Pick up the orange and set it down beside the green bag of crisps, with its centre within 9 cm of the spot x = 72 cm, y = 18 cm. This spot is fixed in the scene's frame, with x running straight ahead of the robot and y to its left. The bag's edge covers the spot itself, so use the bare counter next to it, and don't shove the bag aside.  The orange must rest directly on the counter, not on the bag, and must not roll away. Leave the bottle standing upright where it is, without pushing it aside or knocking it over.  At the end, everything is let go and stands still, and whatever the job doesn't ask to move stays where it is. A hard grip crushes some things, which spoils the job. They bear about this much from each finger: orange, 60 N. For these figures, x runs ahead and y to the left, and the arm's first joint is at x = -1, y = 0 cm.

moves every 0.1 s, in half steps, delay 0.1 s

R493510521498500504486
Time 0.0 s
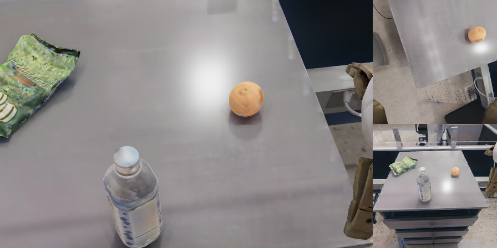C554 R546629328480595525487522403182e566590222

R488518545495500507486
R482528562493500509471
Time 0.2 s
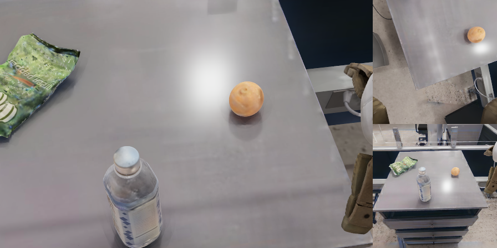C554 R546630332478595524486521403169e567591226

R479532568491500511478
R483528556493500509488
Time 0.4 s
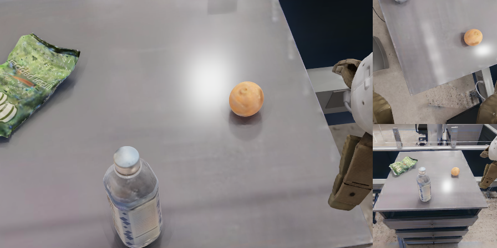C554 R544633339474594521485518403149e567592233

R483530556493500507476
R482530560493502509477
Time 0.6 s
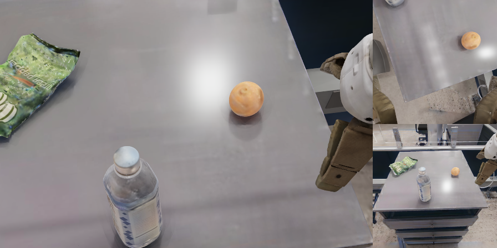C554 R543635344472594520484516402138e567594240

R480532560493500509487
R482534560493500507485
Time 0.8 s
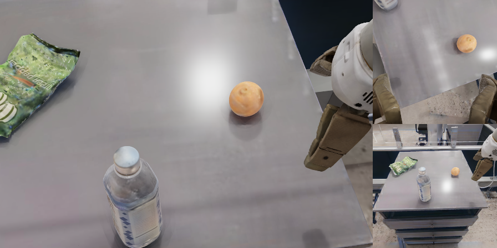C554 R541638350469593518484513402125e567596246

R482534562493500507486e483518572
R481534558493500507492e479516568
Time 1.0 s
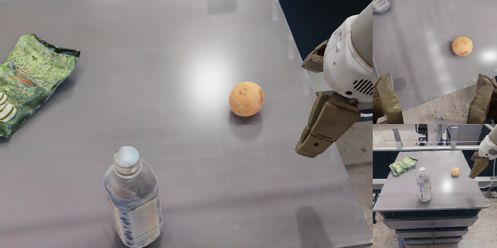C554 R539641355466593515483510402113e566598253

R480532560495500507500
R481532556495500507500
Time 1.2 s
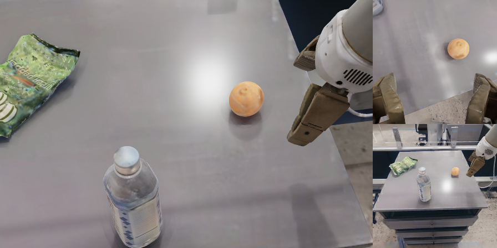C554 R537644361464592514482508402112e564600259

R484532548495500505500
R487524537496500503500
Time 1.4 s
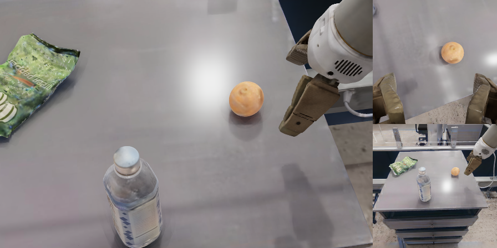C554 R536647366462592513482506402112e563602265

R490518529496500503500
R493516525
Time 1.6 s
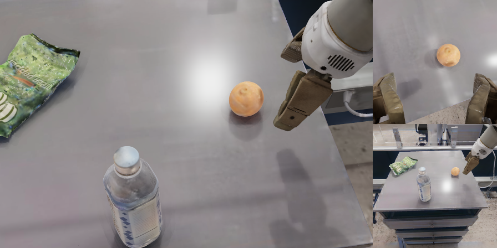C554 R535648369461591512482505402112e563604269

R493514521498500502500e483504522
R494512515e484500518
